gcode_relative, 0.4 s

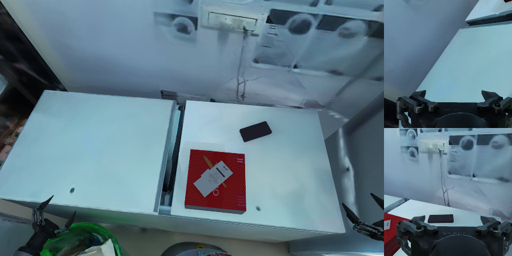R 306 -450 312, 88 37 -29, 38 -92 -1, 103. L 221 541 160, 92 -7 -38, -35 -57 -74, 103. Camera 99 47 1011, 50 5 -86, 10 -99 0

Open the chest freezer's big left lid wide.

T2 G91 G1 X-11.0 Y-7.5 Z-49.7 A13.9 B-8.0 C-2.3 S103.2
